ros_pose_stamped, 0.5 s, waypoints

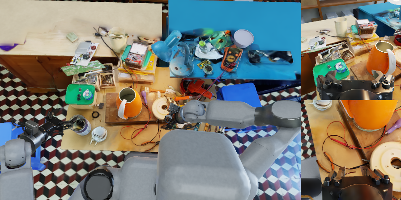R 322 -2 129, -1 42 -91, 96 -23 -12, 37. L 295 453 325, 75 -30 -60, -37 -93 0, 88. Camera 16 59 1258, 37 1 -93, 8 -100 2
right_pose: {position: {x: 0.3225, y: -0.0017, z: 0.1291}, orientation: {x: -0.775, y: -0.595, z: -0.125, w: 0.174}}
right_gripper: {position: 0.0375}
left_pose: {position: {x: 0.2952, y: 0.4532, z: 0.3253}, orientation: {x: 0.877, y: -0.168, z: 0.442, w: 0.085}}
left_gripper: {position: 0.0878}

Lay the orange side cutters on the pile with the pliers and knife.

right_pose: {position: {x: 0.2503, y: -0.0126, z: 0.0641}, orientation: {x: -0.596, y: -0.776, z: -0.124, w: 0.168}}
right_gripper: {position: 0.0382}
